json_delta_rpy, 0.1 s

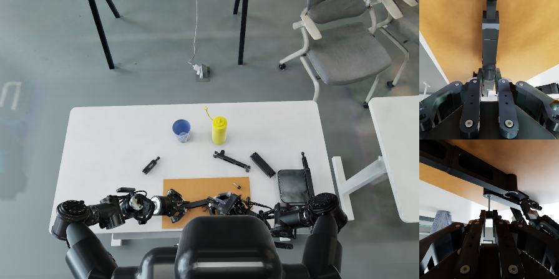R 297 4 76, 46 64 -61, -82 57 -3, 12. L 285 101 36, 15 -66 -74, 97 22 -1, 20. Camera 34 -2 1272, 41 1 -91, 0 -100 -1

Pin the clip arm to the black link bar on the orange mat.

{"right": {"position": {"x": 0.4, "y": 0.0, "z": -1.2}, "grip": 0.00}, "left": {"grip": 0.09}}
